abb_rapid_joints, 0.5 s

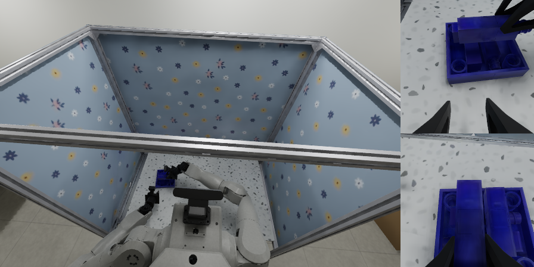R joints -53 -9 80 69 -28 -24 40, 537 283 108, -9 74 -67, 99 11 0, 30. L joints -39 53 -4 -125 53 12 -31, 397 343 108, 83 1 -55, 1 -100 0, 36. Camera -77 -6 1347, 67 3 -74, 7 -100 2
T_ROB_R: MoveAbsJ [-52.6,-9.2,80.0,69.0,-28.1,-24.0,39.9], vmax, fine, tool0;
T_ROB_R: g_MoveTo 29.7;
T_ROB_L: MoveAbsJ [-39.5,52.7,-3.9,-125.2,53.5,12.4,-30.8], vmax, fine, tool0;
T_ROB_L: g_MoveTo 36.5;

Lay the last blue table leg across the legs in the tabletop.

T_ROB_R: MoveAbsJ [-53.2,-7.7,80.6,66.9,-27.8,-22.7,41.3], vmax, fine, tool0;
T_ROB_R: g_MoveTo 14.8;
T_ROB_L: g_MoveTo 36.2;
